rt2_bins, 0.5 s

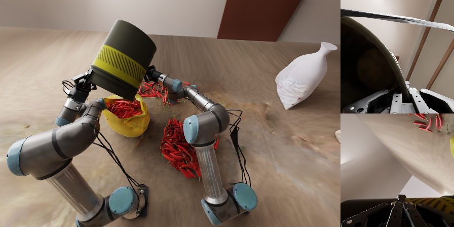R 764 251 426, 59 80 -1, -66 48 -57, 0. L 539 469 574, 67 -50 55, -44 32 84, 8. Camera -75 68 985, 62 -1 -79, -2 -100 0

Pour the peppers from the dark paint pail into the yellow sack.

0 127 129 135 126 125 127 255 125 131 130 126 125 128 255
